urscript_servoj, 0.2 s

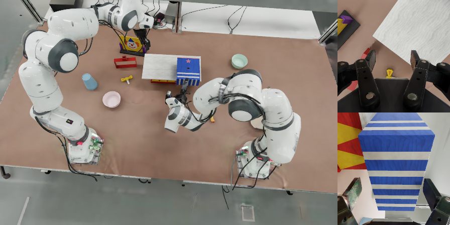R joints 67 37 9 -119 -93 86 68, 387 -86 147, 97 -24 -3, 3 -2 100, 85. L joints -19 17 -12 -103 -1 126 21, 571 202 247, 5 -11 -99, -76 -65 4, 55. Camera -292 -4 1190, 40 2 -92, 8 -100 2
servoj([1.1696, 0.6480, 0.1551, -2.0733, -1.6215, 1.5057, 1.1941]) # right
rq_move(0) # right
servoj([-0.3374, 0.2997, -0.2028, -1.7890, -0.0140, 2.1996, 0.3725]) # left
rq_move(91) # left

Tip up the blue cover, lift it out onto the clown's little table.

servoj([1.1708, 0.5682, 0.1994, -2.1238, -1.5867, 1.5184, 1.1556]) # right
rq_move(1) # right
servoj([-0.3798, 0.3344, -0.2174, -1.7006, -0.0682, 2.1491, 0.1839]) # left
